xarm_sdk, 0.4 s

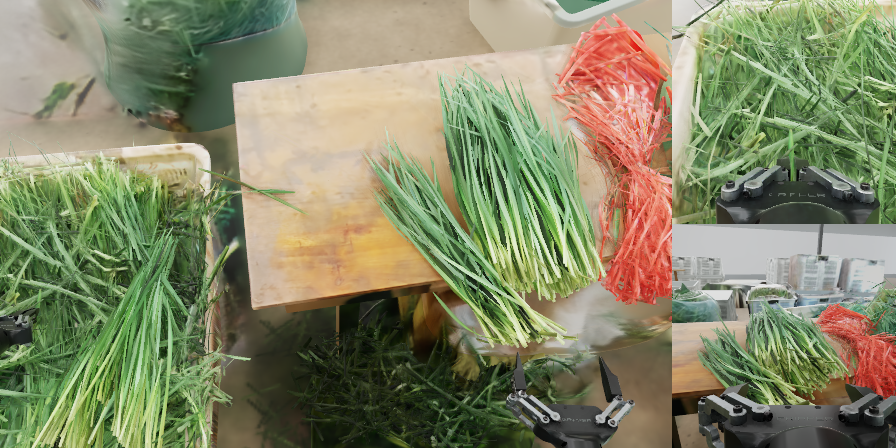R 416 -213 113, 95 15 -29, 16 -99 2, 104. L 380 606 -105, 63 13 -76, 21 -98 1, 6. Camera 125 20 913, 46 10 -88, 21 -98 0
right.set_servo_cartesian([416.0, -213.2, 113.2, 175.3, -73.2, 13.7])
right.set_gripper_position(850)
left.set_servo_cartesian([380.1, 606.2, -104.9, 179.2, -40.3, 12.4])
left.set_gripper_position(48)

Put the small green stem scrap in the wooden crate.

left.set_servo_cartesian([379.6, 607.2, -105.2, 179.4, -40.4, 12.3])
left.set_gripper_position(253)
